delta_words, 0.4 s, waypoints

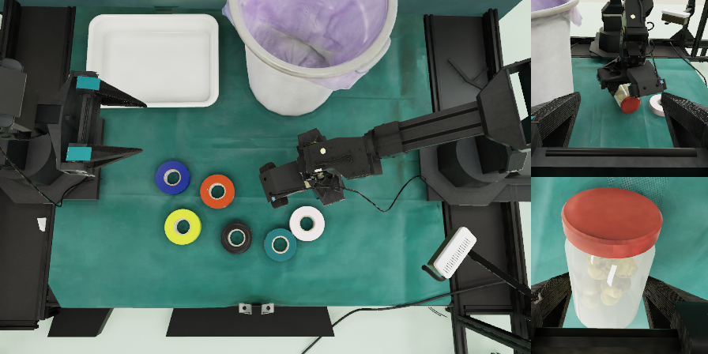R 151 759 138, 24 97 8, -33 1 94, 55. L -181 515 160, 100 6 -3, -3 -3 -100, 67. Camera 785, 3 99 16, 100 -3 0

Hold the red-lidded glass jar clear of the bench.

R left 21 up 25 tipnear 1 cw 2 tipleft 6 close 41 L right 8 down 6 near 2 tipaway 5 cw 1 tipleft 12
